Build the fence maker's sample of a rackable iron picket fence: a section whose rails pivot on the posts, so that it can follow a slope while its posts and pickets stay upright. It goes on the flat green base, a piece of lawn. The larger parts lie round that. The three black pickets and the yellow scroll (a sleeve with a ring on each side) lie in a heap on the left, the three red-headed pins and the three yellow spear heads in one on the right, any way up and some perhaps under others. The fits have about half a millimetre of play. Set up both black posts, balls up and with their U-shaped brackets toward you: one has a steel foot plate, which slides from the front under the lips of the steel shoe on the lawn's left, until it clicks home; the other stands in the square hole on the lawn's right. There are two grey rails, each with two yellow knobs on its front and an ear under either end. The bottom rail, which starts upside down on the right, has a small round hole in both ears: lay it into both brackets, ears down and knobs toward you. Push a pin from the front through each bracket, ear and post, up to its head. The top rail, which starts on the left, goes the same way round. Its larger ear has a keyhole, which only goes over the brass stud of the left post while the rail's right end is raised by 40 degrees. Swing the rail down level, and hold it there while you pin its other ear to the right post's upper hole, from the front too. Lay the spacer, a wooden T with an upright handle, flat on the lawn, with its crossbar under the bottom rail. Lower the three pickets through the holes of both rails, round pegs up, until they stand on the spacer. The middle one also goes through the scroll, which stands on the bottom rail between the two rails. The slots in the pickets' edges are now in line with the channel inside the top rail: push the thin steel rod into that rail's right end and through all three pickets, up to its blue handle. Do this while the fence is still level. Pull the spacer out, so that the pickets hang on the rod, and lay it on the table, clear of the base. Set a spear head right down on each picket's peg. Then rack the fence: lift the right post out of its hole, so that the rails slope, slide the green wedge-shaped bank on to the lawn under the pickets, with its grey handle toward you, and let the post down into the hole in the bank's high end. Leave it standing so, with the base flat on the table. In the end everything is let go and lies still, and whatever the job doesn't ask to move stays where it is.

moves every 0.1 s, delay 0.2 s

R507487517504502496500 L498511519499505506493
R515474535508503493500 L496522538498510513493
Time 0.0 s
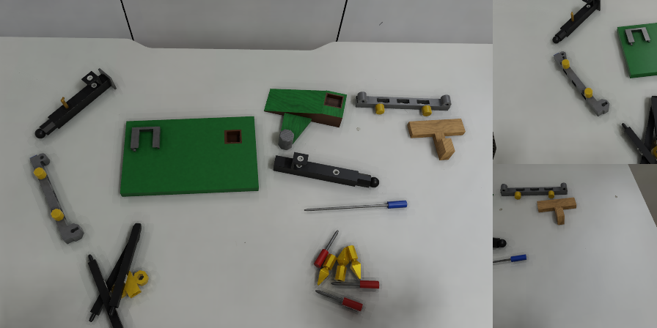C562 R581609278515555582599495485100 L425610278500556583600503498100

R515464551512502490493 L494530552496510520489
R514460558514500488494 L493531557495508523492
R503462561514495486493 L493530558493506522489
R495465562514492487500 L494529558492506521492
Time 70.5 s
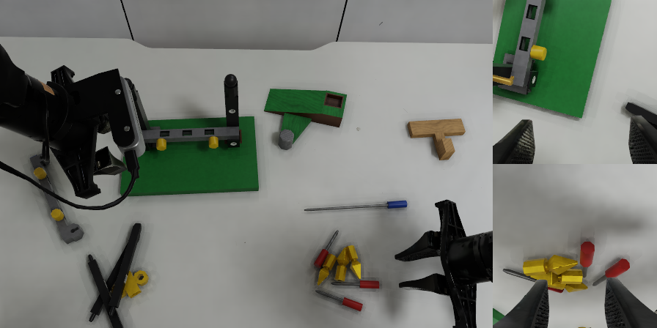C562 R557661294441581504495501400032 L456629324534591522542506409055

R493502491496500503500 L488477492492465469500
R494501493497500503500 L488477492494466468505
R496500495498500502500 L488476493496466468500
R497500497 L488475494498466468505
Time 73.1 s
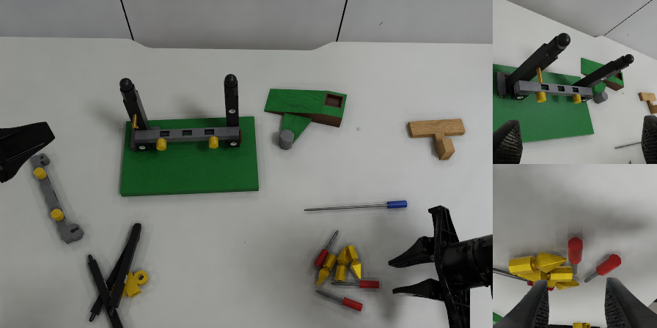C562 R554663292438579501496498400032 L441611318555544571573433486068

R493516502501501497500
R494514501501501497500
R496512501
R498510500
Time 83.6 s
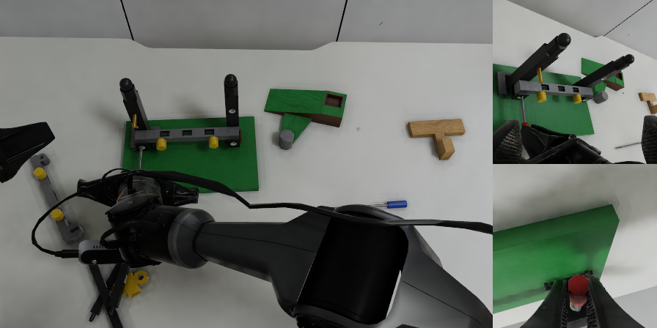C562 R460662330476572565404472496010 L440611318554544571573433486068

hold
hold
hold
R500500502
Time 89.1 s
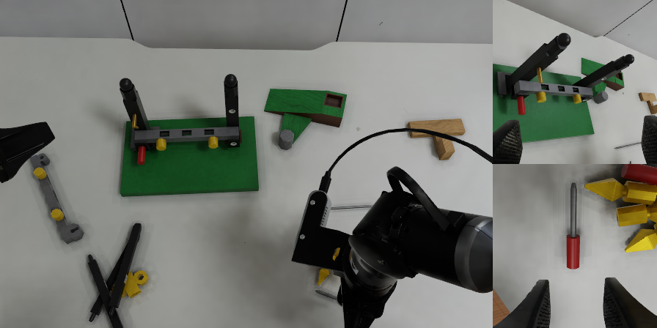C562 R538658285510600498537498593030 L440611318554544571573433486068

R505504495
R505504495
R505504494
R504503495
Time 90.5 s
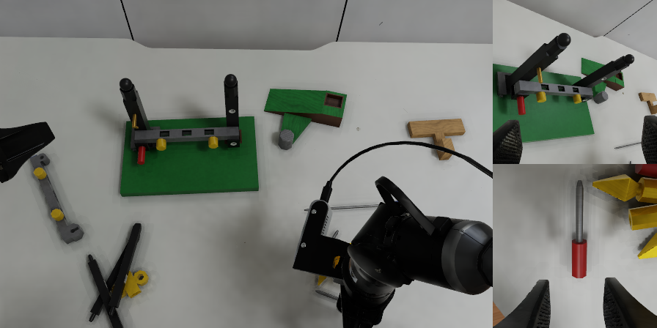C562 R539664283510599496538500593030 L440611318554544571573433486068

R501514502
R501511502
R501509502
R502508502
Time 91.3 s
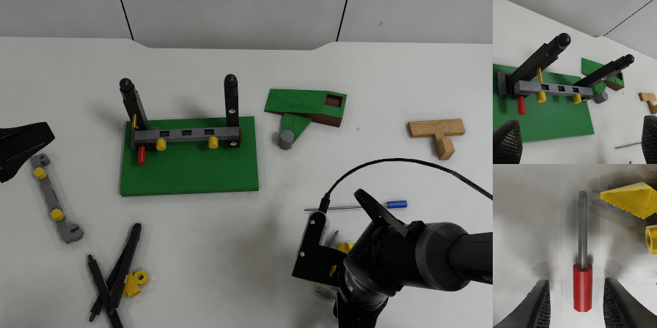C562 R539672283510599496539500592030 L440611318554544571573433486068

R501502502
R501501502
R501500502
R501500502
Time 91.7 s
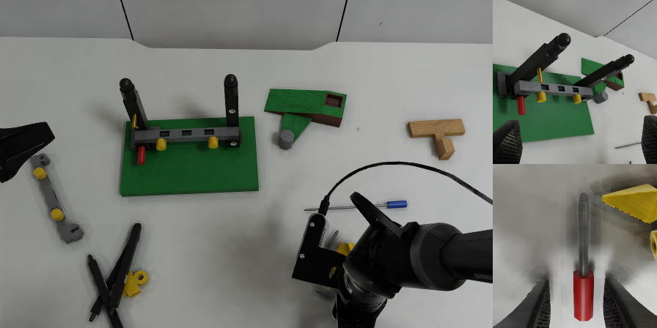C562 R539673283510599497539500592030 L440611318554544571573433486068

R501500502
hold
R501500502
R501499501500500500470
R501498501500500500470
R501499501500499500484
R501499501500499500491
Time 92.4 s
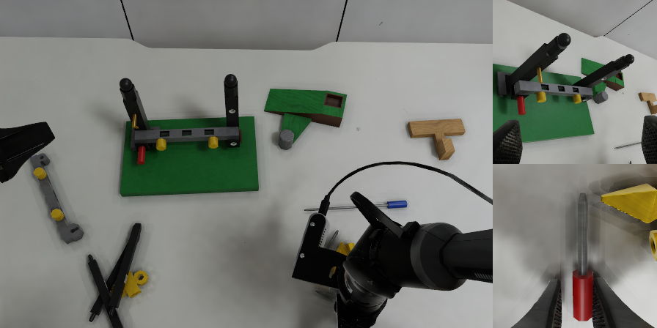C562 R540673283509599497539499592013 L440611318554544571573433486068

R501499501500500500491
R501499501500499500491
hold
hold
hold
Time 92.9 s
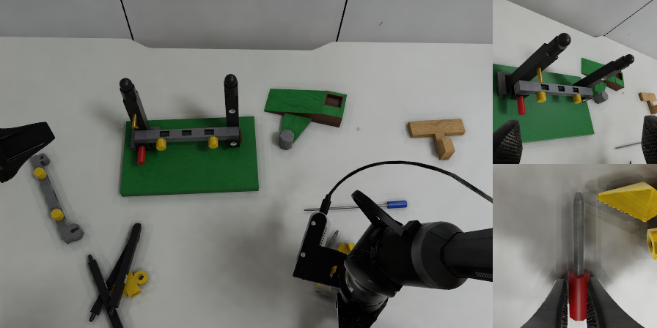C562 R540673283509599496539500592010 L440611318554544571573433486068

hold
R499490500
R499480500
R493475505499506502491
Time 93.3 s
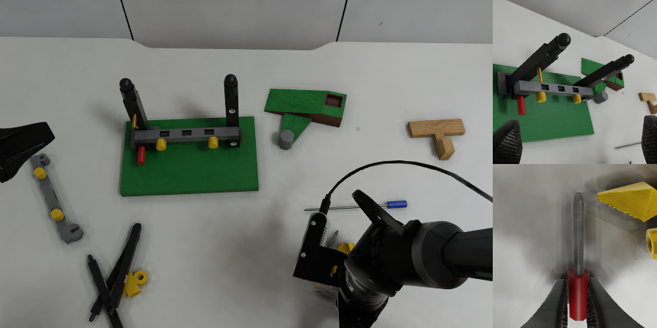C562 R540673284509600497539500592010 L440611318554544571573433486068

R487474510498512504491
R476481519497521508491
R469488525497527511491
R462493531496531513491
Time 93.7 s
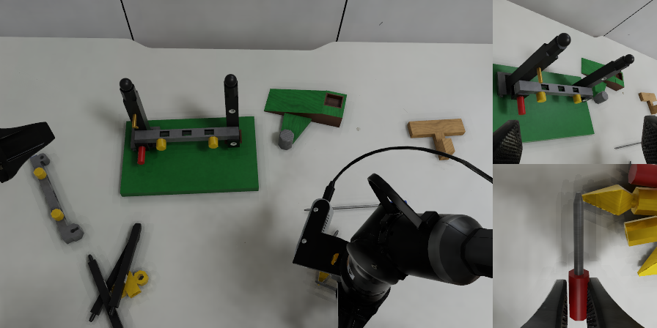C562 R537666287506600495547502588010 L440611318554544571573433486068

R460497533494533514491
R457498535493534515491
R455498537493534515491
R453497539492533516491
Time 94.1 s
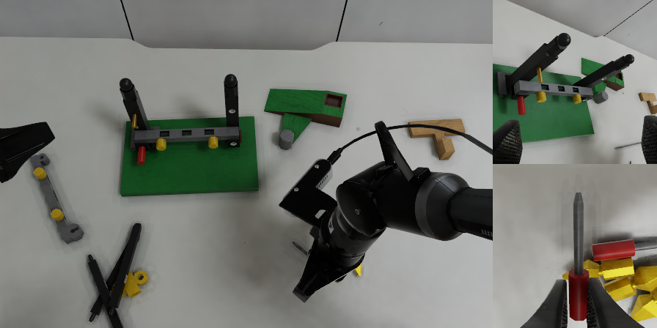C562 R526664297491599492570512570010 L440611318554544571573433486068

R452497540492533516491
R451497542491532517491
R450497543491532518491
R454496544492529517491
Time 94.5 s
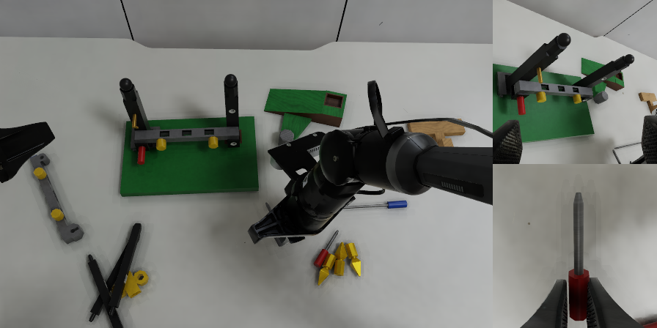C562 R512664309472595491587530540010 L440611318554544571573433486068

R458496544493525515491
R472496539495517510491
R484497533497510506491
R493498520498504503491
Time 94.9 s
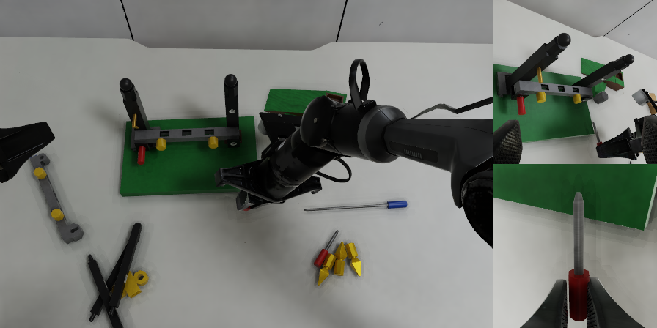C562 R499664323454589494588546510010 L440611318554544571573433486068

R496498508
R496499501
R496499499
R496499499
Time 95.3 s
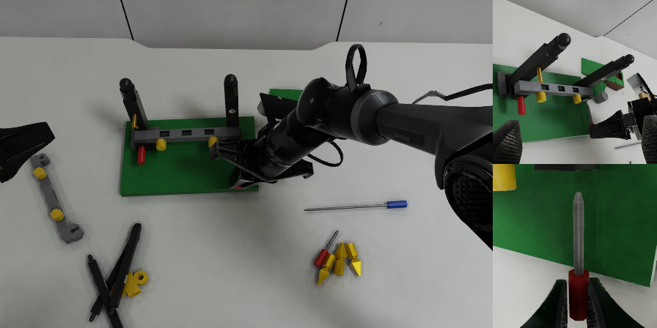C562 R497664331451587497587549504010 L440611318554544571573433486068

R496498499
R497498500
R498499500
hold
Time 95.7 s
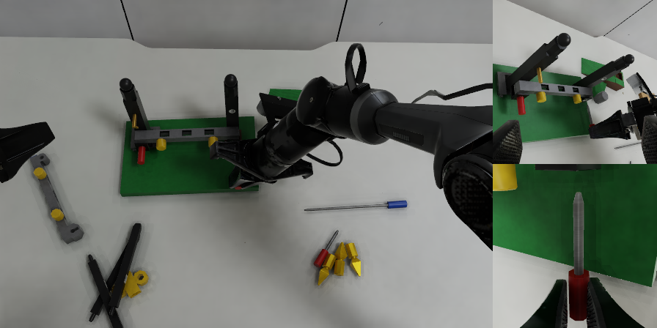C562 R497664331451587496587549504010 L440611318554544571573433486068

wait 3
R498499501
R497499502
R497499504
R498499505
R499500503
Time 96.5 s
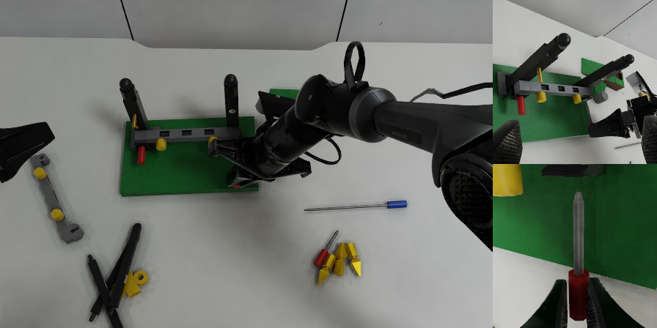C562 R496663332450587496587550503010 L440611318554544571573433486068

hold
R502501501
R502501501
R502501501
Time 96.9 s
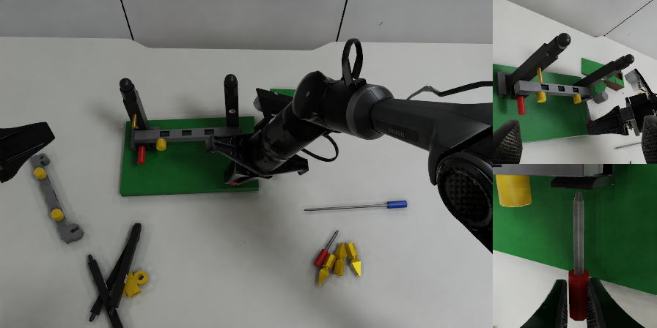C562 R495663332450586496586550502010 L440611318554544571573433486068

hold
hold
hold
hold
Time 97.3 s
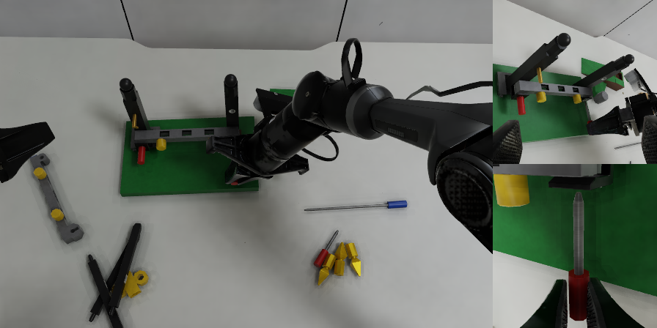C562 R495663332451587495587550503010 L440611318554544571573433486068

R500500502
R500500504
R500500505
R500501505
R501500507
R501500509
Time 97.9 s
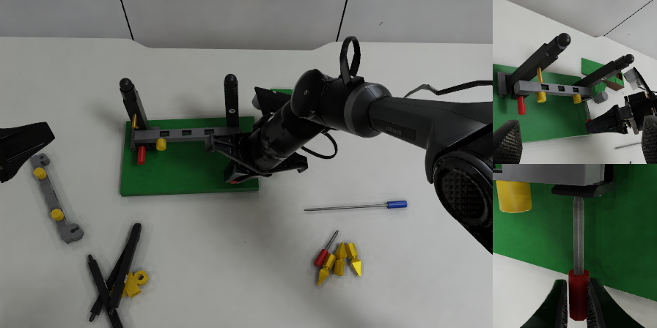C562 R495663333451587495587550504010 L440611318554544571573433486068

R501499511
R502499513
R502499514
R502498515502503500491
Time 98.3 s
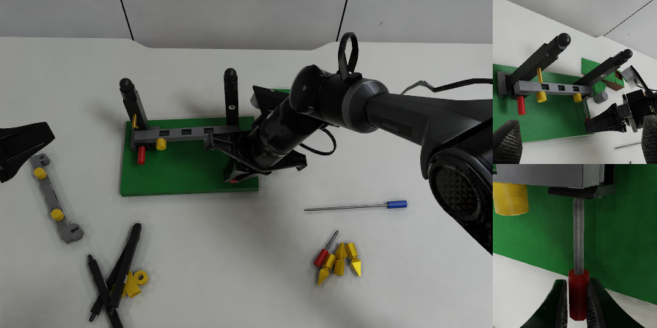C562 R495664333451587492587549504010 L440611318554544571573433486068

R502498518503503500491
R502498521504504500491
R502498523504504501491
R502497525505504501491
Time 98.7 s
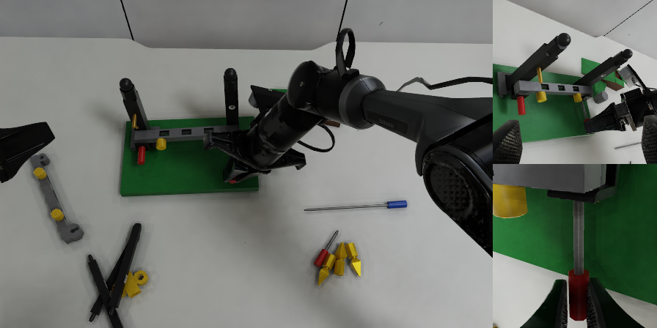C562 R494664333452587488587549504010 L440611318554544571573433486068

R500500500500500500491
R500500500500500500491
R500500503
R500500503
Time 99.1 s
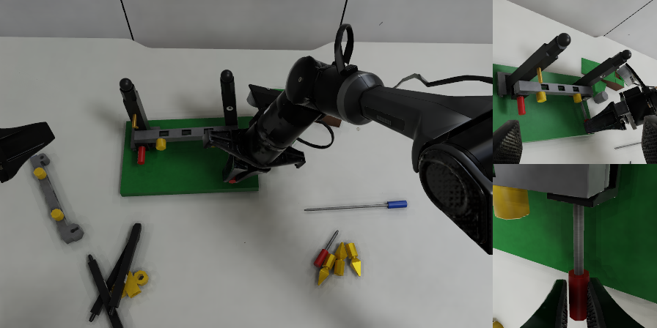C562 R494664333452587486587549504010 L440611318554544571573433486068

R500500503
R500500501
R500499499
R501499496503503500491
R502498494505504501491
R503496494507505501491
R500493493508505502491
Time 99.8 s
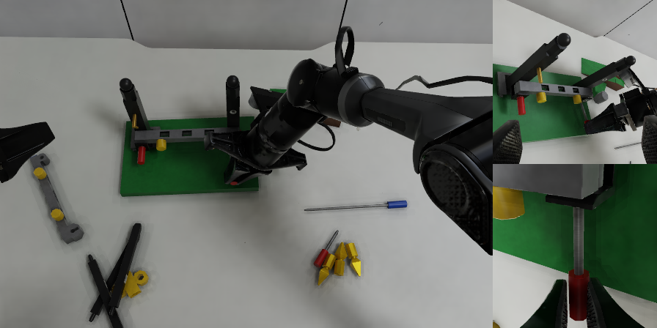C562 R495665333453587487588548503010 L440611318554544571573433486068

R498493498506504502491
R498494504504502501491
R498495506503501501491
R498495508
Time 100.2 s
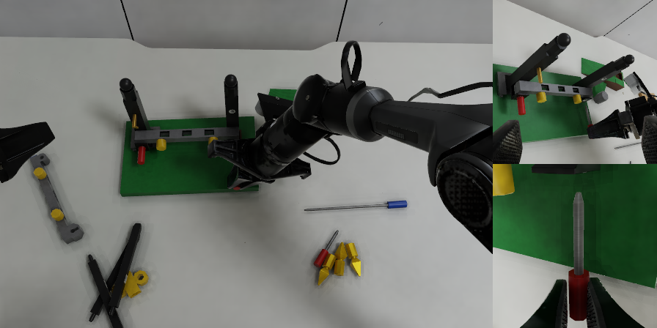C562 R496664331452587494587548501010 L440611318554544571573433486068

R499495510
R499496509
R499498505
R501501502
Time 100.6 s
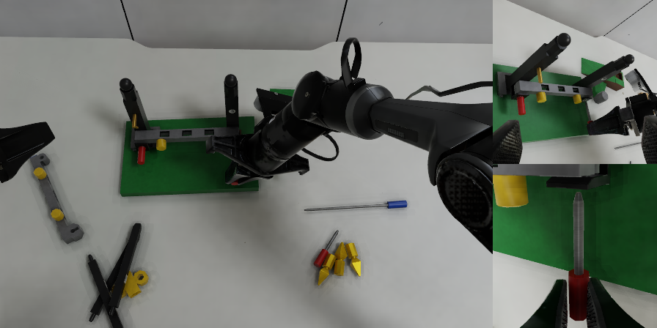C562 R495663333451587496587549502010 L440611318554544571573433486068

R501500502
R501500502
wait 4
R500500502
R500500503
R500500504500499500491
R500500505
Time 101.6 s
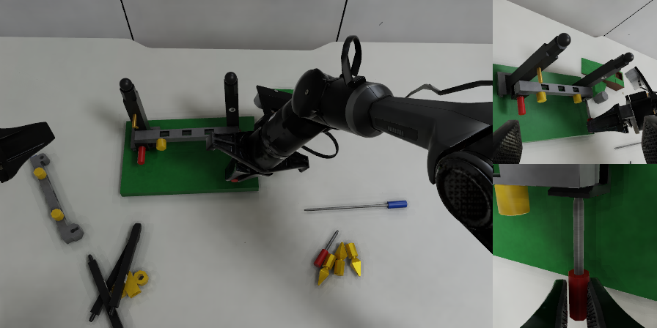C562 R495663334451587497587549502010 L440611318554544571573433486068

R500500506
R500500506
R500500505
R500499506
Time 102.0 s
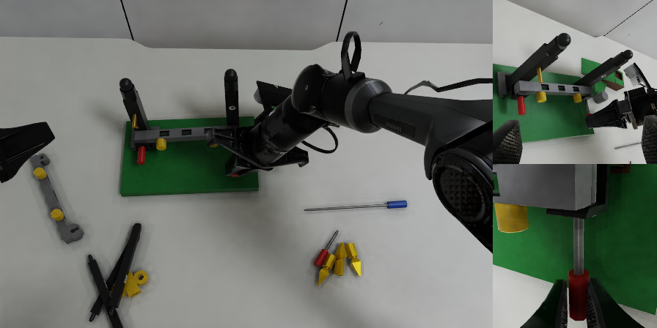C562 R495663337451587497587549503010 L440611318554544571573433486068

R500499506
R499499506
R499500506
R500500506
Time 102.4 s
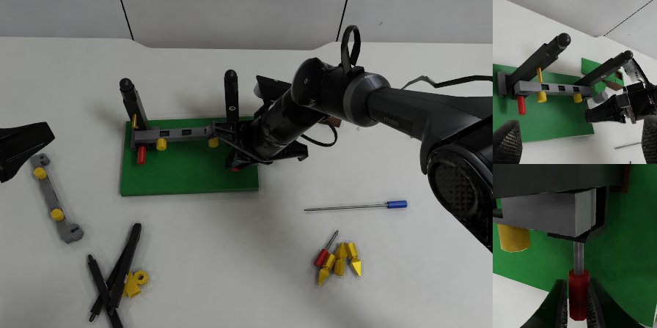C562 R495663339451587497587549503010 L440611318554544571573433486068

R500499506
R500499507
R500498509
R499498508
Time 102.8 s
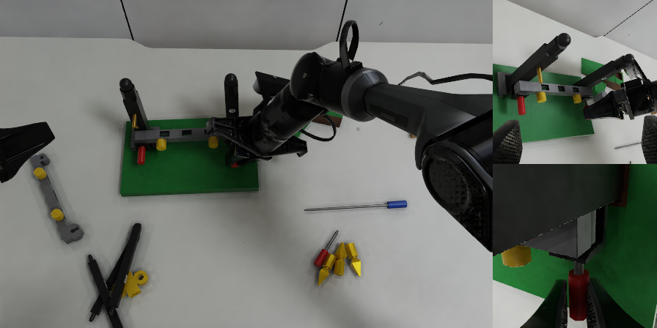C562 R495663341451587496587549503010 L440611318554544571573433486068

R499498507
R499498507
R499498507
R500498505
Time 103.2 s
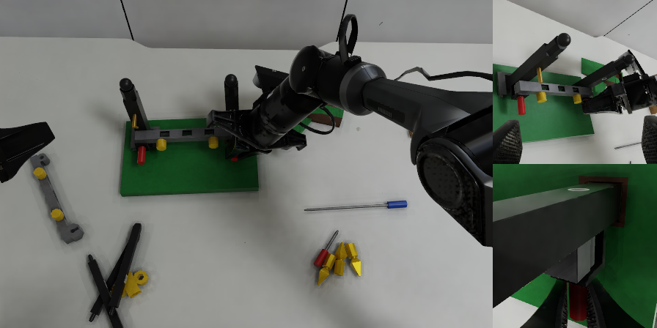C562 R495663343451587496587549503010 L440611318554544571573433486068

R500499504
R500499504
R500499504
R500499504
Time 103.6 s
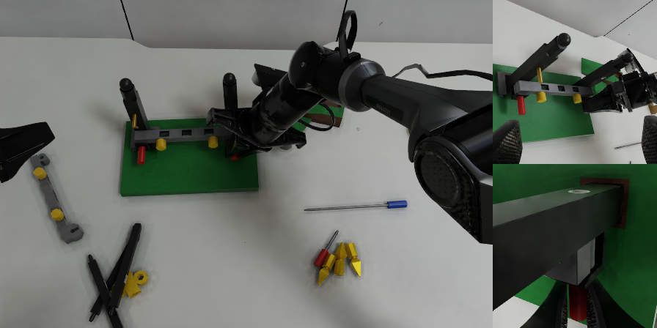C562 R495663344451587494587549503010 L440611318554544571573433486068

R500499504
R500499504
R500499503
R500499503
R500499503
R500499503
R500499503
R500500503
R500499503
R500499502
R500500502
R500500501500500500514 L508514492491508507494
L517528483483516514494
R500500499499500500508 L521538478477523520490
R500501494 L520542477477525523492
R508489493498498499500 L518541478479526526490
R515476493499498499500 L517539479482526527493
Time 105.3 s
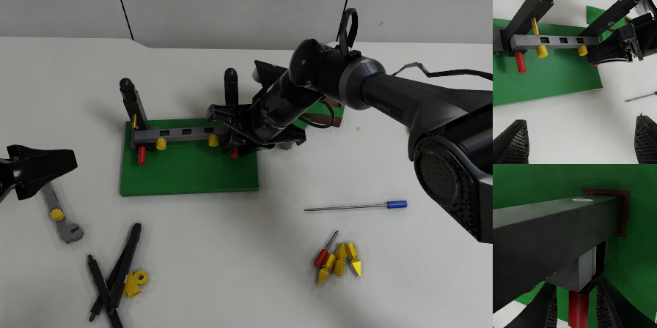C562 R495663345451587496587549503022 L447619312559562551579441482058

R520469491506498495500 L515538481486527528490
R521467488512497491500 L514537482490528529493
R517473482518495487507 L514535484494529529491
R513480478521493486507 L513534486497529529493
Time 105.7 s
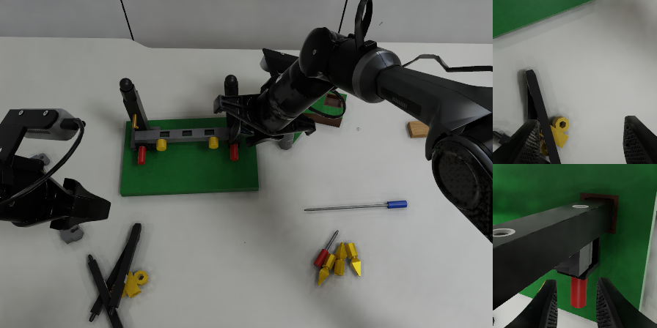C562 R499656347453588502588547506022 L455632304549586517584459465046

R511481474527490486510 L514533488501530528491
R513480473532488487507 L514532489503531527493
R515476474535485491510 L514535491506530525492
R515474475536483495508 L514538493508529523495
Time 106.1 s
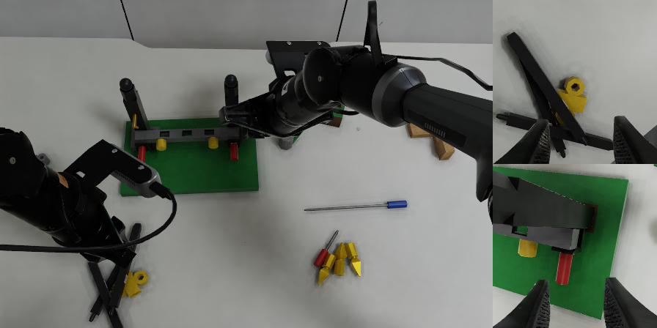C562 R504647344465590526592529524032 L460644296522598498576482437034

R516471474536480500512 L509534499507519514500
R515469472534478504509 L505528503505510507500
R516467471532475509513 L501517504503503502500
R517465470528474513509 L500510503
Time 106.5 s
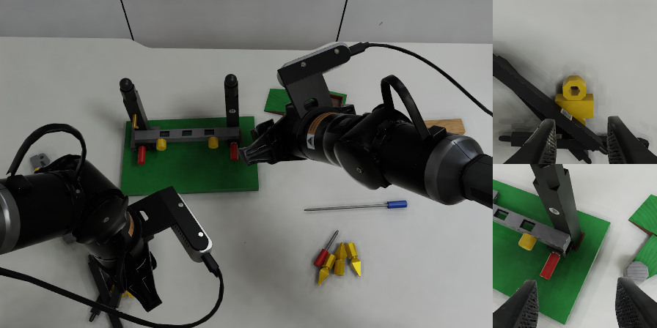C562 R510636338460572556586509550046 L464655293499600500556501417028

R517466467521473515514 L500505502
R516466465517472515510 L499504501
R513475469510476512508 L499503501
R509484473504480508500 L499503501
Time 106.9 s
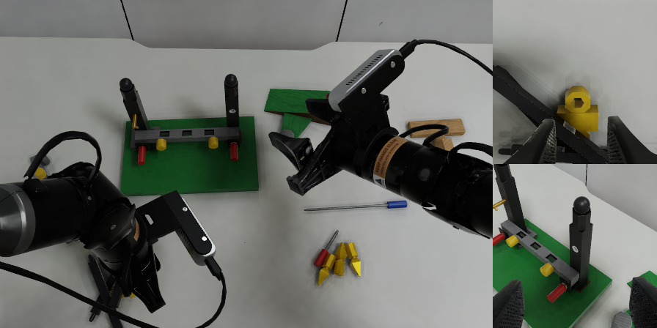C562 R516622332434542562568500573063 L465658293499600502556502417028

R505496481500489503500 L499502501
R502502488498495501500
R501504494
R501505497
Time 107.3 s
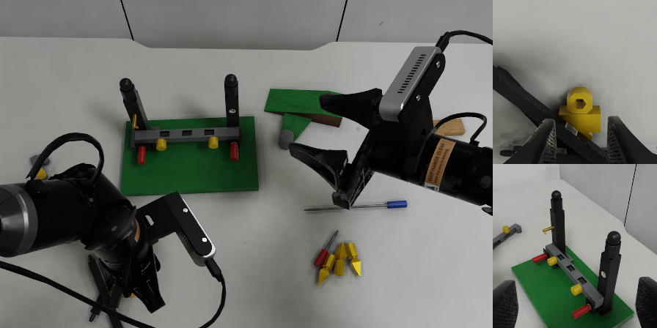C562 R519615325418529549551500586069 L464658293498600502555503417028

R501506497498502498500
R501506497498502498500
R501506498498502498500
R501507499498501499500
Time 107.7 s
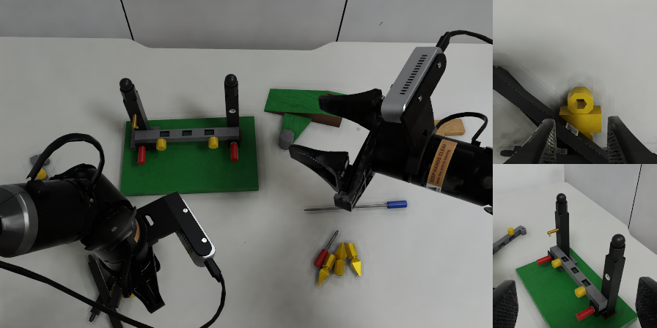C562 R519614325417529548550500586069 L464658293498600502555503417028

R501505499
R500503499
R500502500
hold
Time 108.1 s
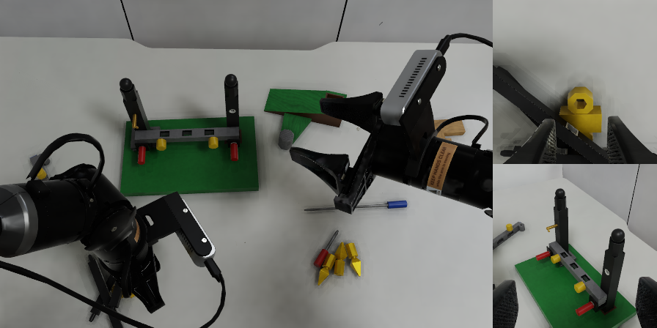C562 R519615324418530549551500586069 L464658293498600502555503417028

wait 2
L500511501
L501520502
L501521502
L501518502
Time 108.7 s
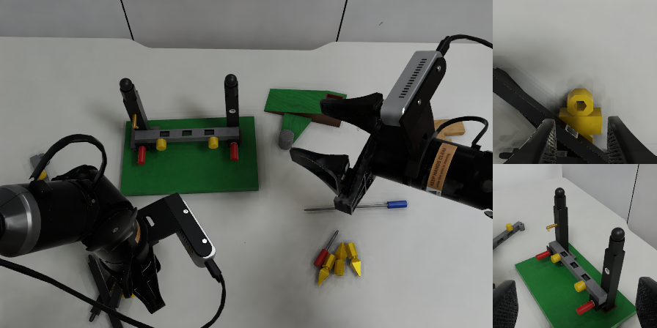C562 R519615324418530549551501586069 L464660293498600502555503416028

L501515502
L500514502
L500511502
L500509502
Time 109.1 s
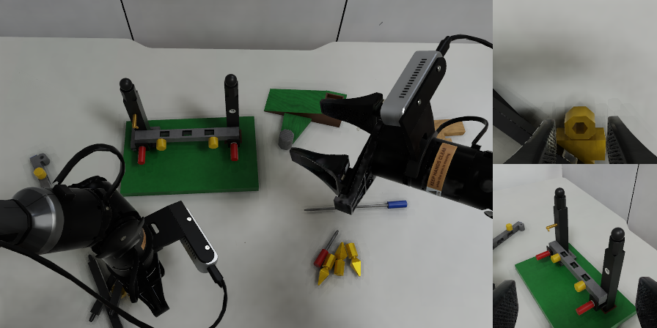C562 R519615324418530549551501586069 L464666294497600502555503416028

L500508502
L499508502
L499509502
L499507502
